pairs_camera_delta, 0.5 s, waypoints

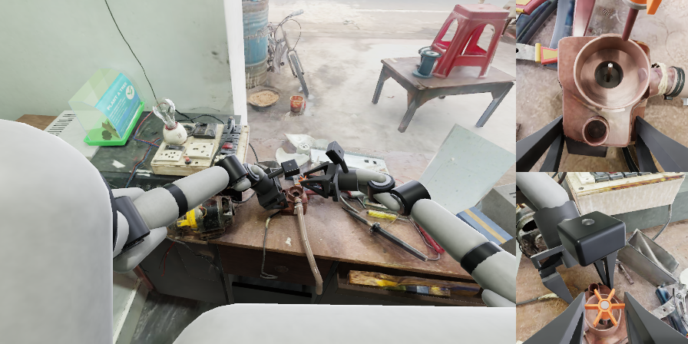R 133 20 701, -88 0 48, 36 -65 67, 32. L 73 80 767, 60 47 65, 22 69 -69, 55. Base. Camera 639, 1 -71 -71

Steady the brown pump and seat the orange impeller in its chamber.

R: position x=-10 y=+4 z=+11 rotation rx=+0.0 ry=-0.2 rz=+0.1 grip=-4 | L: position x=+0 y=+0 z=+0 grip=-5
